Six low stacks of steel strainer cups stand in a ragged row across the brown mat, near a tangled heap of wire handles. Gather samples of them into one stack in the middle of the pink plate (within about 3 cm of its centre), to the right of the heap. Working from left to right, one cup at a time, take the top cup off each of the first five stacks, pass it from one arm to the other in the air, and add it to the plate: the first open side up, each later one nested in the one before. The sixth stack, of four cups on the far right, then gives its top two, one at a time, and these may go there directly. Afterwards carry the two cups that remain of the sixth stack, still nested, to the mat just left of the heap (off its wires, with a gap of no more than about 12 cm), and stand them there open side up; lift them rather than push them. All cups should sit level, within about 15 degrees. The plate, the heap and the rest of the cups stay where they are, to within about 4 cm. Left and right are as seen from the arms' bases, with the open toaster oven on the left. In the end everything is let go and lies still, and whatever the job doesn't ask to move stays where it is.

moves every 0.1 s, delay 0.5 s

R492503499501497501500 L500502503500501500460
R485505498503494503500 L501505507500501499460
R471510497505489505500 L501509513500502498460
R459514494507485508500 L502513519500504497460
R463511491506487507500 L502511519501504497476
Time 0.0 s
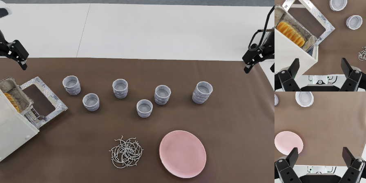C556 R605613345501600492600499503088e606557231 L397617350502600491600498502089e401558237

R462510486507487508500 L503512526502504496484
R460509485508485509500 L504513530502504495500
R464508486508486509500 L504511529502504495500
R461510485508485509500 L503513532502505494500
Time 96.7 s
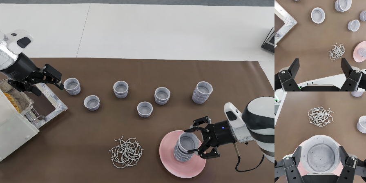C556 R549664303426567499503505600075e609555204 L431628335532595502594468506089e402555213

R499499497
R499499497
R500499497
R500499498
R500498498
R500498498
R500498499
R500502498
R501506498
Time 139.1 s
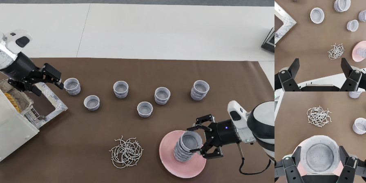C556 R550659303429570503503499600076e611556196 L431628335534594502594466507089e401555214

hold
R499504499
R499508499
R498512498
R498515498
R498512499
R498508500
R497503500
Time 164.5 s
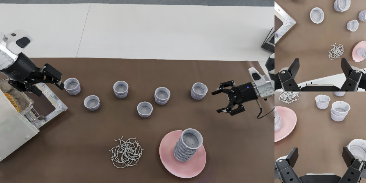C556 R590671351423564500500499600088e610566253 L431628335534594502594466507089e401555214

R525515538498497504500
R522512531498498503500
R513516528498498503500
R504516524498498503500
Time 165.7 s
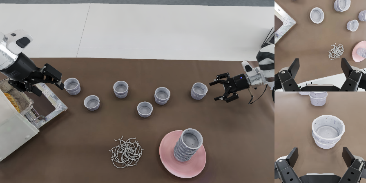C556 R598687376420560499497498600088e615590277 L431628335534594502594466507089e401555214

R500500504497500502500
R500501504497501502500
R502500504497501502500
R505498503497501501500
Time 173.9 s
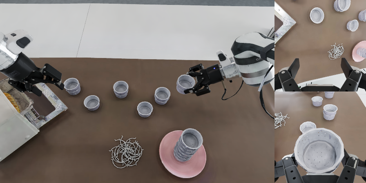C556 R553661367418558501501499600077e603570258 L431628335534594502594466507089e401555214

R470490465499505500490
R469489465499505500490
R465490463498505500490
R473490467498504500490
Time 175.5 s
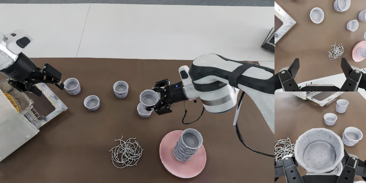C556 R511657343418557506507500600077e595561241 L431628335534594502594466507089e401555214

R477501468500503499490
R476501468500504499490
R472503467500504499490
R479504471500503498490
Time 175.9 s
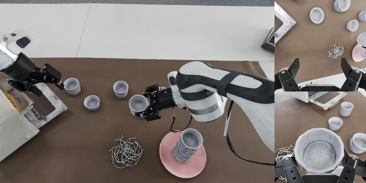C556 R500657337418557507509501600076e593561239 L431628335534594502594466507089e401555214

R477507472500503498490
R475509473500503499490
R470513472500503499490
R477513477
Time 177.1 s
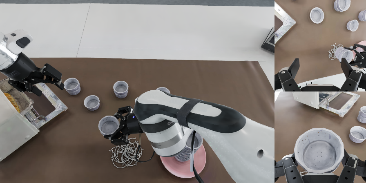C556 R472662316418557510514503599076e584562237 L431628335534594502594466507089e401555214

R475521485502502498490
R477528487501502498490
R476534487501502498490
R482528490
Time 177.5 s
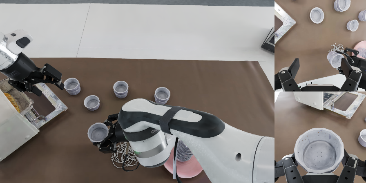C556 R462666310418557511516503599076e579565239 L431628335534594502594466507089e401555214

R487531493
R493530497502501498490
R496530499503501498490
R498527499502501498490
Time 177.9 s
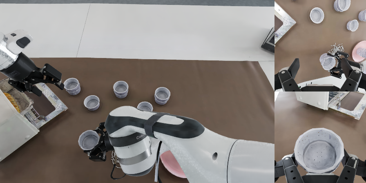C556 R454672305418556512517503598076e573568241 L431628335534594502594466507089e401555214

R498523498
R498514498
R499510498
R499508498
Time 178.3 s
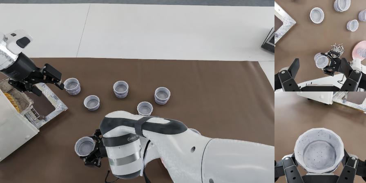C556 R449681303419557513518504598076e568573245 L431628335534594502594466507089e401555214

R500508498
R500509498
R500509498
R500509498
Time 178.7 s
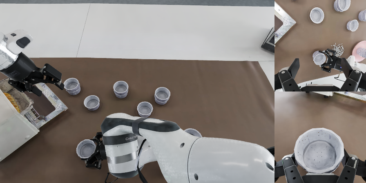C556 R449689303420558513519503598076e565577247 L431628335534594502594466507089e401555214

R500507497
R501505497e494499492
R502505496e495499492
R502505496
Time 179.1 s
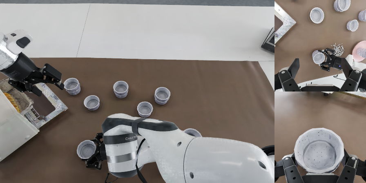C556 R449691303420558514519503598076e563578248 L431628335534594502594466507089e401555214

R503504495
R504504495
R504504495
R504504495
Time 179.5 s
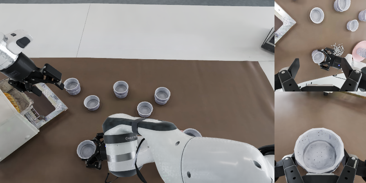C556 R448692304419557514519503598076e563579248 L431628335534594502594466507089e401555214

R504504495
R504504495
R504504495500500499514
R504504495500500499512
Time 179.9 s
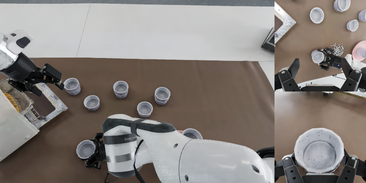C556 R448692304419557514519502598076e562579247 L431628335534594502594466507089e401555214

R504504495500500499512
R504504495501499499509
R504501497
R503498499
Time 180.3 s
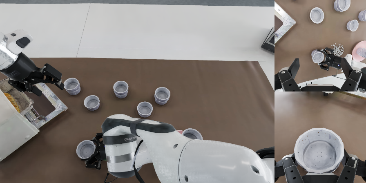C556 R448692304419557514519502598076e562579247 L431628335534594502594466507089e401555214

R502496500
R501495500
R501495500
R500495500
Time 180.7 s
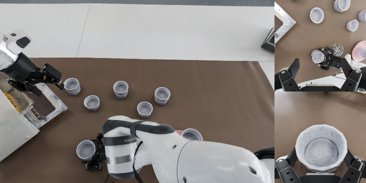C556 R448694303420558514519502598088e561579247 L431628335534594502594466507089e401555214

R501495500
R507490499
R513484497
R525472495
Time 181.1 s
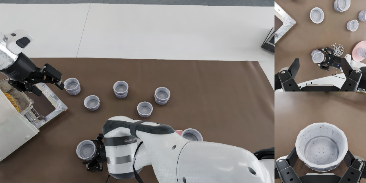C556 R449695303420558514518501598088e561579247 L431628335534594502594466507089e401555214

R535462493
R536449493
R534439491
R525435490
R518436489
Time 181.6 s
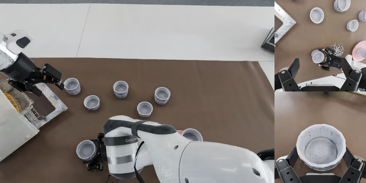C556 R450693303420558515518501598088e563577245 L431628335534594502594466507089e401555214

R513450491
R510464493
R508482496499500497500
R506495499499500497500
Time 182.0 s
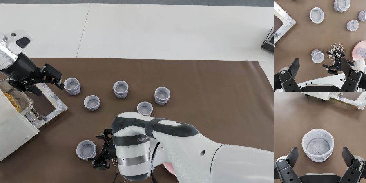C556 R458679303419557516519500598088e571569240 L431628335534594502594466507089e401555214

R505502500499500497500
R503503501499500497500
R502502501499500497500
R501501501
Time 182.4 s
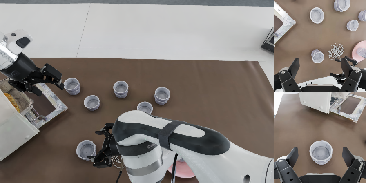C556 R460662300418555515518501598088e580562232 L431628335534594502594466507089e401555214

R501501502
hold
hold
hold
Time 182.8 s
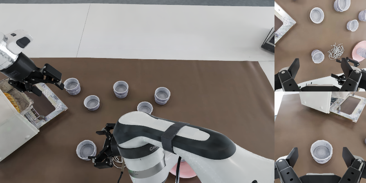C556 R461661300418556515518501598088e581561231 L431628335534594502594466507089e401555214

hold
hold
hold
hold
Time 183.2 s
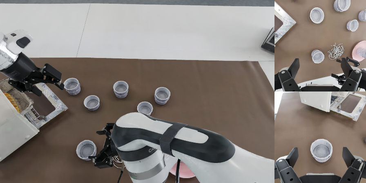C556 R462662300419557514518501598088e581561231 L431628335534594502594466507089e401555214

hold
hold
hold
hold
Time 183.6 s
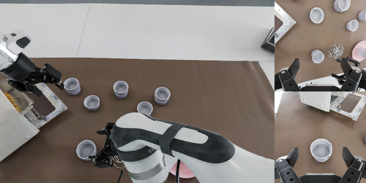C556 R462662300420558514518501598088e581561231 L431628335534594502594466507089e401555214

hold
hold
hold
hold
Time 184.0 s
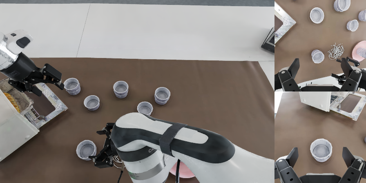C556 R462662300420558514518501598088e581561231 L431628335534594502594466507089e401555214

done
